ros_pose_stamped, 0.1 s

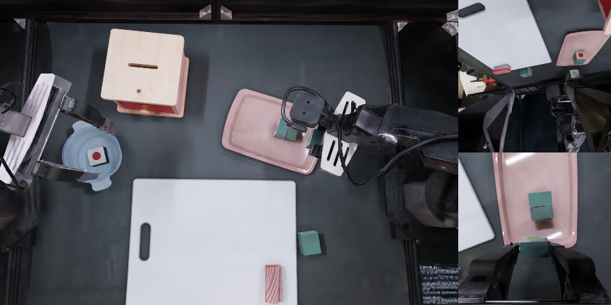R 117 -211 75, 5 19 -98, 92 -39 -3, 36. L 73 174 235, -18 -58 -80, 95 -30 1, 59. Camera 2 -2 728, 14 -4 -99, -1 -100 4
right_pose: {position: {x: 0.1173, y: -0.2107, z: 0.0750}, orientation: {x: -0.831, y: -0.548, z: -0.073, w: 0.068}}
right_gripper: {position: 0.0365}
left_pose: {position: {x: 0.0729, y: 0.1737, z: 0.2351}, orientation: {x: 0.766, y: 0.559, z: -0.255, w: 0.191}}
left_gripper: {position: 0.0591}

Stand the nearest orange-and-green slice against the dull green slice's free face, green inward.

right_pose: {position: {x: 0.1292, y: -0.2017, z: 0.0768}, orientation: {x: -0.820, y: -0.562, z: -0.081, w: 0.068}}
right_gripper: {position: 0.0000}
left_pose: {position: {x: 0.0726, y: 0.1737, z: 0.2350}, orientation: {x: 0.766, y: 0.558, z: -0.255, w: 0.191}}
left_gripper: {position: 0.0596}
